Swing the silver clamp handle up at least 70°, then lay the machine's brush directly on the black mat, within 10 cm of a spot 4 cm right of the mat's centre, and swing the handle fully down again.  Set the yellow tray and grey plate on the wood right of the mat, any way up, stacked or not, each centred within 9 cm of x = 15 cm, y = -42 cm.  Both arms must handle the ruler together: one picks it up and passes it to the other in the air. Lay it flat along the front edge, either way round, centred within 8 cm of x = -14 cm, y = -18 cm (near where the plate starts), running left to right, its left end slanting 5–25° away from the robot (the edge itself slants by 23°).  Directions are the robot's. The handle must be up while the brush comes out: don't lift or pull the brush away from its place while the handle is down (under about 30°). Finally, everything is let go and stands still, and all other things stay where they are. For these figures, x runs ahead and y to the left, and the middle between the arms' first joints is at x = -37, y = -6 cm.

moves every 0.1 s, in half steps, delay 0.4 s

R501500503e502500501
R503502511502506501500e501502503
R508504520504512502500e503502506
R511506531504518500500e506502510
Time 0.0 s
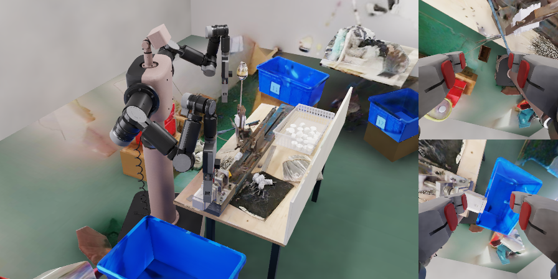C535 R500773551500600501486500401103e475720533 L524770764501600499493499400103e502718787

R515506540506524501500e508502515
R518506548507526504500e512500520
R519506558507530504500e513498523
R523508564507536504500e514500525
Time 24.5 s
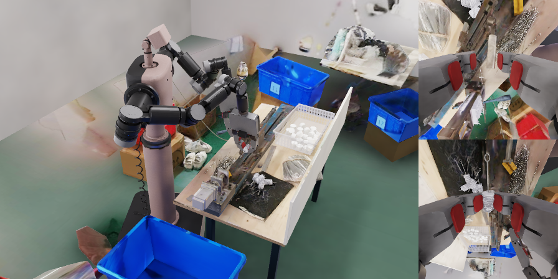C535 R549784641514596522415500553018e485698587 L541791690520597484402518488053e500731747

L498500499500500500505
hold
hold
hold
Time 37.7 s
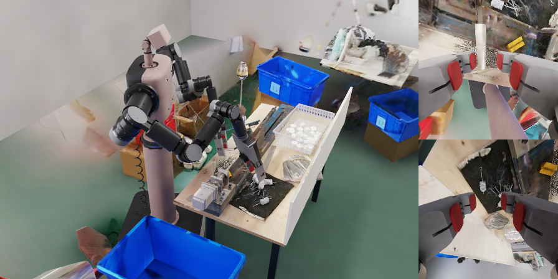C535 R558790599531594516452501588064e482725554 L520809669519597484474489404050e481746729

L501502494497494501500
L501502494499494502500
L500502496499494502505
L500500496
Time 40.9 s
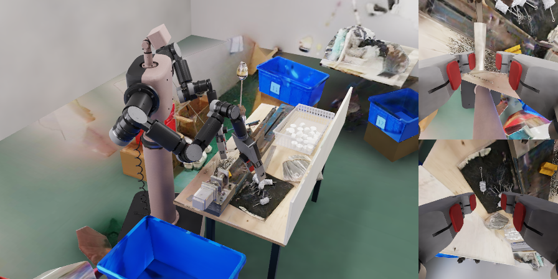C535 R558790599531594516452501588064e482725554 L521811665520597484490485402054e482744728

hold
hold
hold
L499496506499500502508
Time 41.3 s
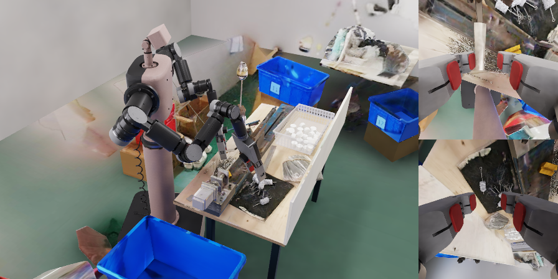C535 R558790599531594516452501588064e482725554 L521811665520597484490485402052e482744728

L498494512499498502513
L493470514500498500512
L489448517500500500511
L494432533500506500500
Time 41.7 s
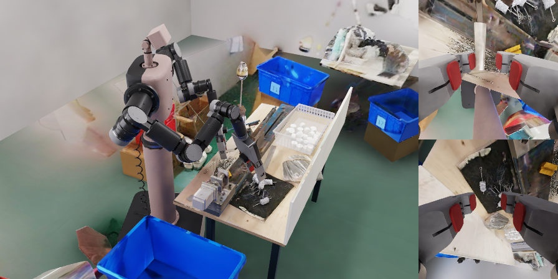C535 R558790599531594516452501588064e482725554 L521810664519597483490484402060e482744728

L496428554502510501500e536472517
L502452544502508501494e537478524
L509476530500506500491
L503486524
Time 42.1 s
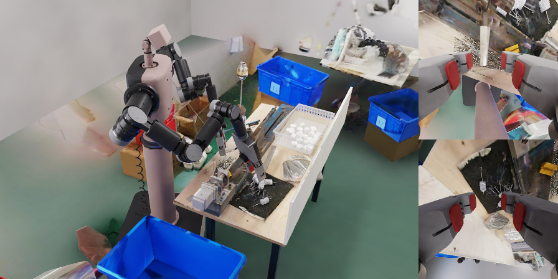C535 R558790599531594516452501588064e482725554 L519801670519597483490485402067e484742728

L503486524502504501500
L503486524502506501500e521486520
L503486524e524488524
L505488525502504501500
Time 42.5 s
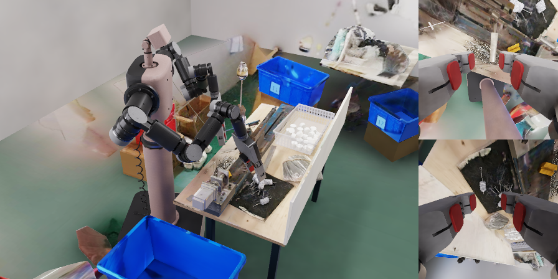C535 R558790599531594516452501588064e482725554 L519794677517597483486485402060e489739732

L503490515502504501506
L501490514500502500492
L501490516500504500500
L501492514500504500511e517490520
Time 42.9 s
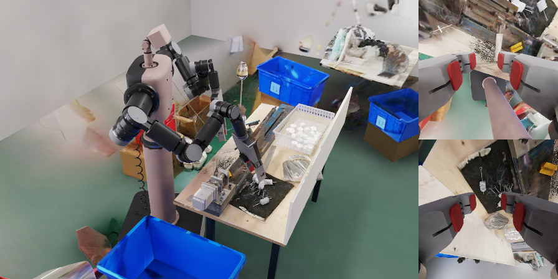C535 R558790599531594516452501588064e482725554 L520791682515597483482486403063e491738735

L502492513e518488521
L503494515502502501500
L502494513
L503494511500502500507
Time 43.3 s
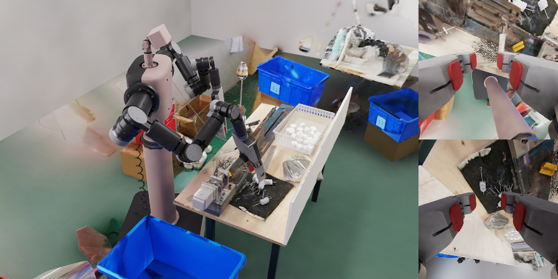C535 R558790599531594516452501588064e482725554 L520789686514598483480486403053e493737736

L502494510
L501496507
L501496507502502501500
L501496507e511490513
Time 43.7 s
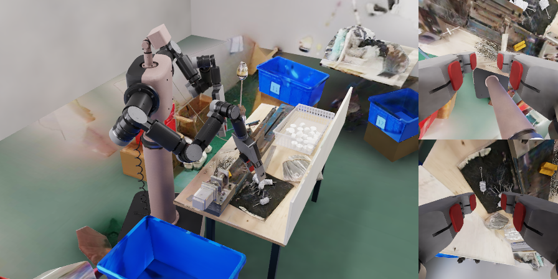C535 R558790599531594516452501588064e482725554 L520788688514598483479487403051e495735739

L502496505500502500505e512492515
L502498508
L502498505500502500506
L500498504
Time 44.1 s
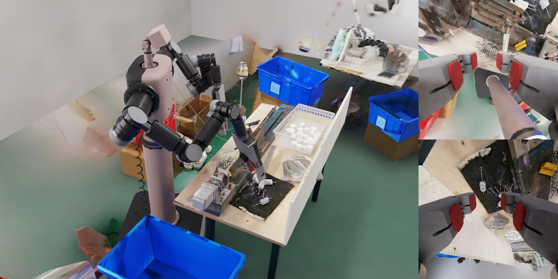C535 R558790599531594516452501588064e482725554 L520787690513598484478487403056e496735740

L500498504
L500498504
L500496504
L500498504500502500506
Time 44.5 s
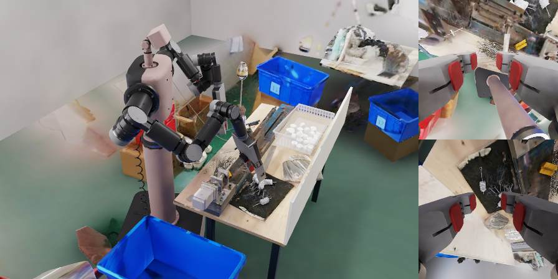C535 R558790599531594516452501588064e482725554 L520787691513598484477487404055e497734742

L501498503
L502498505e508492511
L500498504e508492511
L502498505
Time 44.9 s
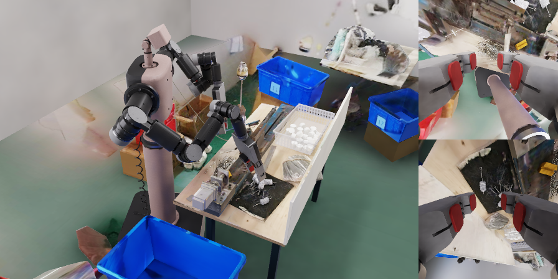C535 R558790599531594516452501588064e482725554 L520786692513598483477487404051e497734742

L501498503502500501506
hold
L500498500500502500505
hold
